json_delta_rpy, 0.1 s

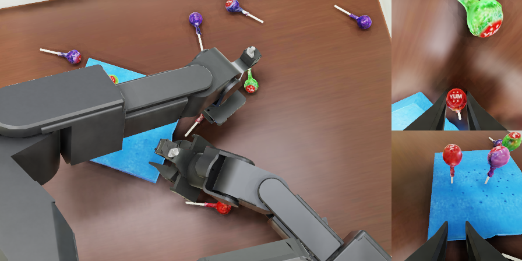R 317 62 30, 49 67 -56, 81 -58 1, 23. L 391 -48 20, -2 3 -100, -86 -51 0, 24. Camera 107 43 1055, 23 -5 -97, -22 -98 0

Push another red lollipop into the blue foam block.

{"right": {"grip": 0.24}, "left": {"position": {"x": 0.6, "y": -0.1, "z": 0.4}, "grip": 0.00}}
